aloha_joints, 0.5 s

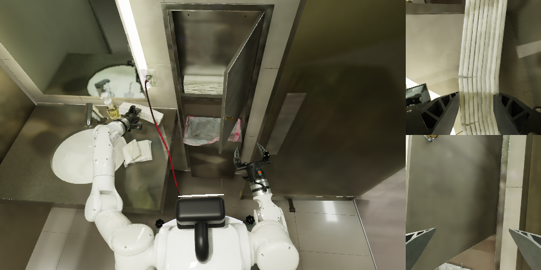R joints -131 -75 99 -138 14 -3 4, 421 -201 211, 96 18 20, 17 -98 8, 84. L joints 43 -50 -66 -57 51 -30 -34, 729 338 94, 82 -28 -49, -41 32 -86, 36. Camera -110 -8 1101, 56 0 -83, -3 -100 -2
[0.752, -0.876, -1.153, -1.002, 0.897, -0.532, -0.600, 0.42, -2.284, -1.311, 1.725, -2.409, 0.239, -0.059, 0.078, 0.99]

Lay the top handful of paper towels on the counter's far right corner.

[0.659, -1.007, -1.112, -0.771, 0.940, -0.521, -0.530, 0.00, -2.284, -1.311, 1.725, -2.409, 0.239, -0.059, 0.078, 0.99]
